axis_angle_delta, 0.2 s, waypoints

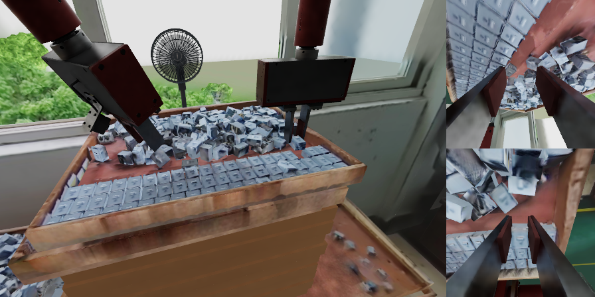R 441 -238 21, -1 0 -100, -7 -100 0, 19. L 415 45 65, 26 -33 -91, 80 60 1, 36. Base. Head -14 30. Camera 85 -11 215, 85 -18 -49, -22 -98 -2

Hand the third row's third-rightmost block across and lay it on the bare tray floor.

right position: 0.0 0.0 0.6; rotation: 0.01 0.01 -1.00 6.3; gripper: 0.0
left gripper: 3.6
base: 0.0 0.0 0.0
